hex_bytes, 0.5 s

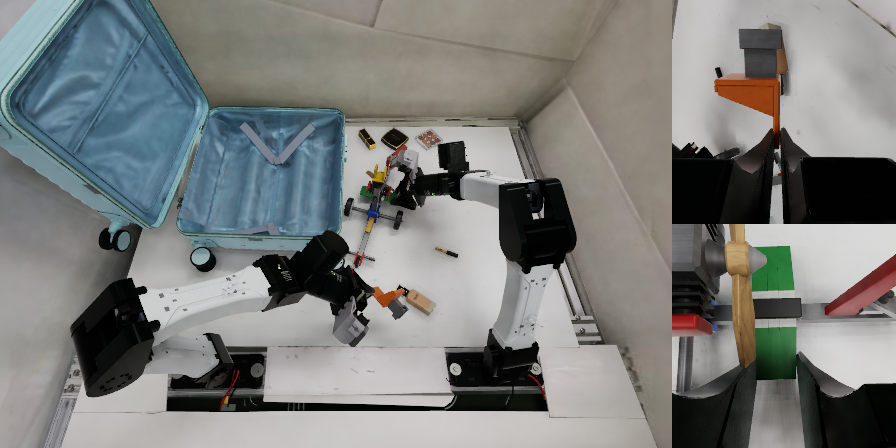R 161 817 567, -82 51 28, 32 0 95, 32. L 67 734 259, 80 59 -12, -57 67 -46, 5. Camera 850, -1 86 51, 100 1 0

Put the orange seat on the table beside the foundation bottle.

800800800800800800C6A75D9269107E5800861FFF
